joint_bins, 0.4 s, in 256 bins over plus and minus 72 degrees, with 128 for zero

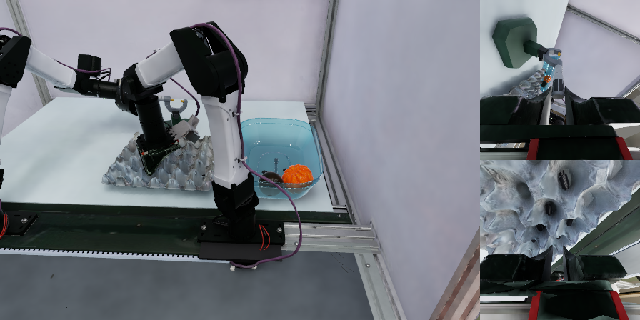R joints 53 97 68 -63 4 114, 162 -52 62, 4 -8 -100, -87 -49 0, 18. L joints -12 125 84 12 57 -81, 469 45 144, 29 -92 -26, 34 -15 93, 24. Camera -552 -333 565, 84 5 -55, 5 -100 0

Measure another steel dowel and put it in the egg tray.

117 117 132 111 130 123 53 128 128 128 128 128 128 0
